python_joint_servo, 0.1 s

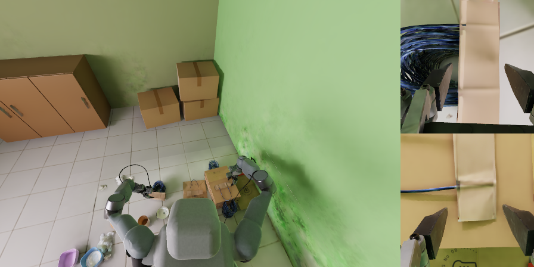R joints 19 55 -101 48 37 15 -60, 516 -330 196, -15 21 -97, 97 23 -10, 62. L joints 7 -45 78 -35 -30 -38 46, 472 366 93, 6 -52 -85, -98 11 -14, 58. Camera -73 -1 1545, 66 -4 -75, -4 -100 3
right.servo_j([0.339, 0.952, -1.770, 0.839, 0.648, 0.255, -1.053])
right.gripper.move(0.062)
left.servo_j([0.114, -0.791, 1.364, -0.609, -0.525, -0.668, 0.798])
left.gripper.move(0.058)

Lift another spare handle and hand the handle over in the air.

right.servo_j([0.376, 0.935, -1.771, 0.882, 0.648, 0.236, -1.068])
right.gripper.move(0.064)
left.servo_j([0.151, -0.815, 1.308, -0.556, -0.497, -0.681, 0.809])
left.gripper.move(0.057)
